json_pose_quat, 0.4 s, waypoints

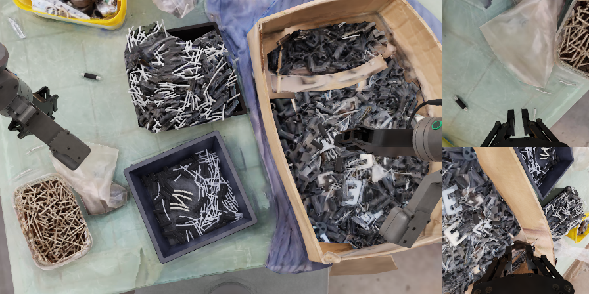R 311 -151 179, 10 57 -82, 14 81 58, 19. L 347 330 71, -3 -4 -100, -79 61 0, 11. Camera 163 29 1059, 15 1 -99, 4 -100 0
{"right": {"position": [0.311, -0.151, 0.179], "rotation": [0.028, 0.085, 0.950, 0.300], "gripper": 0.019}, "left": {"position": [0.347, 0.330, 0.071], "rotation": [0.019, 0.439, -0.898, 0.011], "gripper": 0.011}}

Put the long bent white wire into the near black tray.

{"right": {"gripper": 0.020}, "left": {"position": [0.357, 0.387, 0.063], "rotation": [0.004, 0.379, -0.925, 0.002], "gripper": 0.010}}
